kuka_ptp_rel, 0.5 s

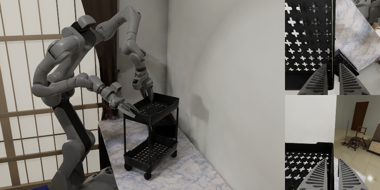R joints -95 -6 -18 -156 2 -40 -33, 432 -227 405, 90 -23 -38, -24 -97 2, 34. L joints -76 -9 129 -99 -76 62 -40, 413 62 390, 9 37 -92, -97 24 0, 35. Camera 972 -1612 1061, -32 88 -34, 94 34 0

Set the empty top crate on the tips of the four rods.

R: PTP_REL {A1 3.42, A2 1.41, A3 -1.15, A4 -9.77, A5 -0.39, A6 -13.39, A7 -0.68}
R: GRIP(36.1)
L: PTP_REL {A1 -7.53, A2 2.72, A3 -2.45, A4 -4.49, A5 0.03, A6 -0.01, A7 -4.88}
L: GRIP(36.5)
